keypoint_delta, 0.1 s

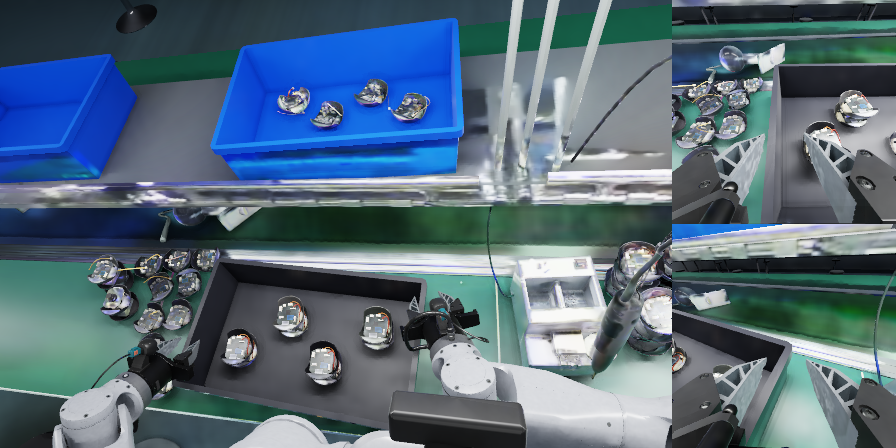R -7 857 344, -17 51 84, 98 6 17, 46. L -515 853 283, 16 66 73, 98 0 -21, 46. Camera 987, -19 83 53, 98 22 0

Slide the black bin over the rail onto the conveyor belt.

R492497505514506501506504495 L497501498495500500504500498
